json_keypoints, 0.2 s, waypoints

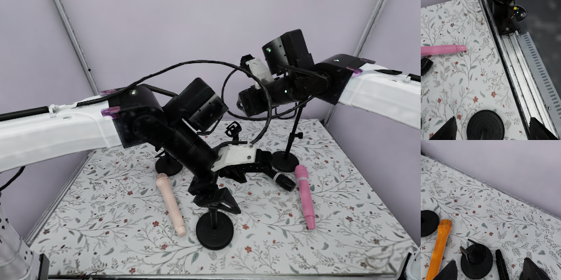R 402 -92 313, 75 34 -57, 49 -86 13, 64. L 134 -36 253, -16 -66 -73, -96 27 -3, 70. Camera -91 9 579, 77 2 -64, 2 -100 -1
{"right": {"points": [312.1, -133.2, 381.2, 381.3, -56.1, 307.5, 422.4, -128.7, 318.0]}, "left": {"points": [153.0, 43.0, 340.5, 90.6, -24.4, 251.1, 177.2, -48.5, 254.1]}}

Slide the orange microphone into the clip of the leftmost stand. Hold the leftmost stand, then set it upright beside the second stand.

{"right": {"points": [313.3, -91.7, 368.6, 375.4, -15.8, 288.7, 416.0, -84.6, 295.1]}, "left": {"points": [131.3, 23.7, 338.1, 92.1, -62.4, 251.7, 181.0, -66.7, 262.1]}}
